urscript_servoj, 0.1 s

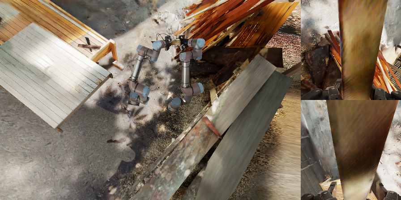R joints -65 -87 -40 -96 115 -83, 424 -102 475, 41 67 -62, -70 -21 -69, 73. L joints -105 -82 -52 -83 76 68, 411 -31 465, 69 -43 -58, 70 21 69, 49. Camera -804 84 1822, 37 -1 -93, 16 -98 8
servoj([-1.1291, -1.5202, -0.7015, -1.6808, 2.0085, -1.4399]) # right
rq_move(41) # right
servoj([-1.8262, -1.4269, -0.9039, -1.4488, 1.3287, 1.1861]) # left
rq_move(111) # left

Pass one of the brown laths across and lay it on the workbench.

rq_move(163) # right
servoj([-1.8262, -1.4269, -0.9039, -1.4476, 1.3301, 1.1856]) # left
rq_move(227) # left
